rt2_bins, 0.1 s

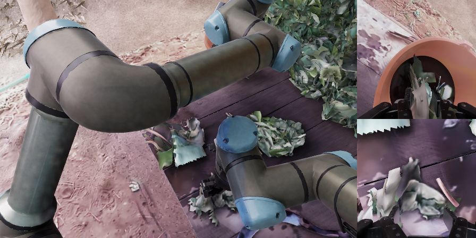R 274 -49 62, 0 0 -100, 35 -94 0, 70. L 755 -14 162, 37 22 -90, 90 -33 29, 34. Camera -11 -23 833, 55 16 -82, 17 -98 -8

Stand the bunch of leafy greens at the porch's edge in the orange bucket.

0 128 128 128 128 128 128 51 127 128 134 129 128 128 140
